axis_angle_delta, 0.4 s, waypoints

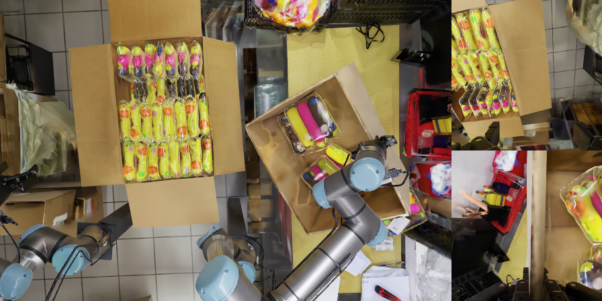R 553 -710 495, 31 -44 -84, -47 70 -54, 14. L 376 391 568, 49 1 -87, 0 100 1, 88. Camera 521 -227 1491, -4 0 -100, 9 -100 -1

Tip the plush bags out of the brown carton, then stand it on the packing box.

right position: 1.1 1.0 1.0; rotation: -0.58 -0.51 0.63 25.6; gripper: 0.0
